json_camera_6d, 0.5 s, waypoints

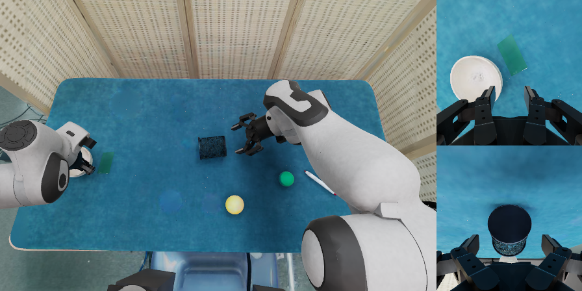R 63 -19 859, -74 33 59, 13 92 -36, 85. L -446 63 780, -14 26 96, 85 53 -2, 41. Camera 884, 0 -36 -93
{"right": {"position": [0.063, -0.019, 0.859], "rotation": [0.661, 0.193, 0.725, 0.127, 0.924, -0.362], "gripper": 0.085}, "left": {"position": [-0.446, 0.063, 0.780], "rotation": [0.513, -0.806, 0.295, 0.846, 0.532, -0.016], "gripper": 0.041}}

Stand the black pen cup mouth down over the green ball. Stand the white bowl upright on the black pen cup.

{"right": {"position": [0.063, -0.020, 0.858], "rotation": [0.661, 0.193, 0.725, 0.127, 0.924, -0.362], "gripper": 0.085}, "left": {"position": [-0.465, 0.070, 0.792], "rotation": [0.514, -0.797, 0.316, 0.844, 0.536, -0.019], "gripper": 0.041}}
